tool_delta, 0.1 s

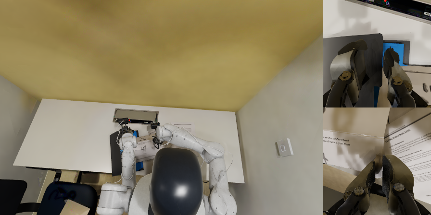R -32 1237 290, -25 97 -6, 95 26 18, 8. L -261 1200 383, -23 76 61, 97 12 22, 20. Camera 1362, 0 90 43, 100 0 0

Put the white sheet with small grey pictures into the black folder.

R499476513496500499494 L500500500500500500497
